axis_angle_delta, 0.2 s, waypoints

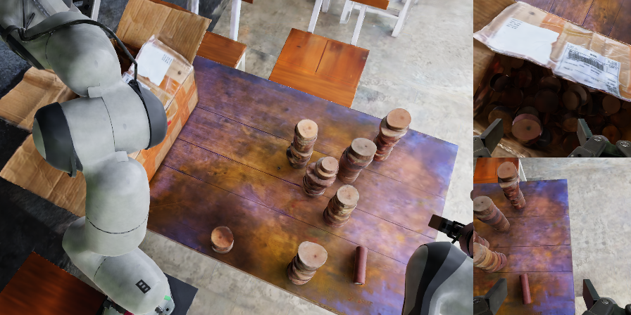R 350 -347 384, 46 2 -89, -2 -100 -3, 88. L 481 658 329, 13 -21 -97, -91 -41 -3, 88. Camera -108 -40 1269, 43 19 -88, 41 -91 0

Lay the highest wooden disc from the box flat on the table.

left position: 1.4 2.7 -0.3; rotation: 0.12 0.22 -0.97 5.7
